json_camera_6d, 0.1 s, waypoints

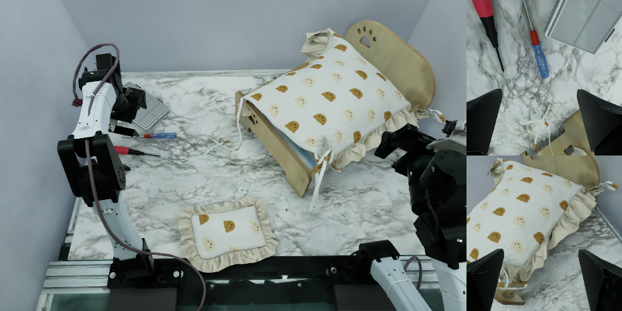R 384 -27 713, 26 -73 63, 92 38 6, 92. L -300 -111 1007, -10 23 97, 19 -95 25, 92. Camera 957, -2 -50 -87
{"right": {"position": [0.384, -0.027, 0.713], "rotation": [0.285, -0.570, -0.771, 0.923, 0.380, 0.061], "gripper": 0.092}, "left": {"position": [-0.300, -0.111, 1.007], "rotation": [-0.976, -0.212, -0.049, 0.193, -0.949, 0.248], "gripper": 0.092}}

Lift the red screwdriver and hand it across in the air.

{"right": {"position": [0.384, -0.027, 0.713], "rotation": [0.285, -0.569, -0.771, 0.923, 0.381, 0.061], "gripper": 0.092}, "left": {"position": [-0.329, -0.056, 1.022], "rotation": [-0.971, -0.237, -0.013, 0.211, -0.889, 0.405], "gripper": 0.092}}
